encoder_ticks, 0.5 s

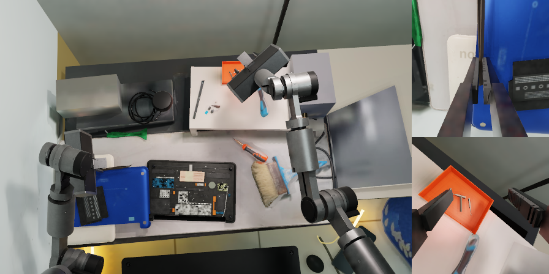R joints 155 -108 -76 -40 -18 68 -34, 680 -138 144, 58 9 -81, 55 -78 30, 64. L joints -109 -99 107 -107 -3 123 66, 412 297 77, 7 -12 -99, -100 -8 -6, 4. Camera 159 8 1310, 26 -1 -97, -7 -100 0
3811,816,1178,1595,1839,2822,1659,64,803,922,3261,825,2009,3444,2794,4

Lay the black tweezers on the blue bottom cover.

3807,817,1178,1596,1840,2822,1659,63,836,934,3233,762,2025,3476,2863,0
